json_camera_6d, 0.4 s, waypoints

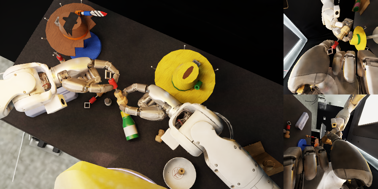R -52 22 684, -97 15 19, -6 61 -79, 26, tips -43 -77 194, -40 -112 198, -22 -78 100, -2 -81 93, 16 -87 81. L -74 -28 647, 90 44 -2, 35 -67 66, 13, tips -40 84 187, -39 110 193, -20 79 100, 0 81 94, 18 85 83. Camera 955, 0 -22 -98
{"right": {"position": [-0.052, 0.022, 0.684], "rotation": [0.232, 0.775, 0.587, -0.061, 0.614, -0.787], "gripper": 0.026, "thumb": [-0.043, -0.077, 0.194], "index": [-0.040, -0.112, 0.198], "middle": [-0.022, -0.078, 0.100], "ring": [-0.002, -0.081, 0.093], "little": [0.016, -0.087, 0.081]}, "left": {"position": [-0.074, -0.028, 0.647], "rotation": [-0.276, 0.597, 0.754, 0.347, -0.670, 0.657], "gripper": 0.013, "thumb": [-0.040, 0.084, 0.187], "index": [-0.039, 0.110, 0.193], "middle": [-0.020, 0.079, 0.100], "ring": [0.000, 0.081, 0.094], "little": [0.018, 0.085, 0.083]}}

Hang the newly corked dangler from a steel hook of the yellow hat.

{"right": {"position": [-0.052, 0.021, 0.682], "rotation": [0.242, 0.772, 0.588, -0.058, 0.616, -0.786], "gripper": 0.050, "thumb": [-0.047, -0.066, 0.197], "index": [-0.045, -0.123, 0.201], "middle": [-0.022, -0.078, 0.099], "ring": [-0.002, -0.081, 0.093], "little": [0.016, -0.087, 0.081]}, "left": {"position": [-0.074, -0.026, 0.647], "rotation": [-0.278, 0.596, 0.753, 0.350, -0.667, 0.657], "gripper": 0.000, "thumb": [-0.040, 0.084, 0.187], "index": [-0.039, 0.109, 0.193], "middle": [-0.020, 0.079, 0.100], "ring": [0.000, 0.081, 0.094], "little": [0.018, 0.085, 0.083]}}
